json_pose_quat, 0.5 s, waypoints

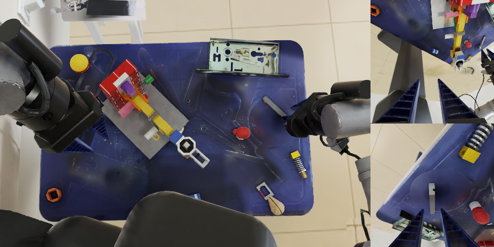R 432 -184 56, 13 23 -97, -88 47 -1, 32. L 209 187 338, -10 -34 -93, 83 -54 11, 34. Camera 138 -1 1166, 18 5 -98, 28 -96 0
{"right": {"position": [0.432, -0.184, 0.056], "rotation": [0.114, -0.512, 0.849, 0.065], "gripper": 0.032}, "left": {"position": [0.209, 0.187, 0.338], "rotation": [0.130, 0.869, 0.459, -0.127], "gripper": 0.034}}

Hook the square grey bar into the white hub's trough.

{"right": {"position": [0.437, -0.176, 0.015], "rotation": [0.110, -0.510, 0.851, 0.064], "gripper": 0.030}, "left": {"rotation": [0.130, 0.869, 0.460, -0.127]}}
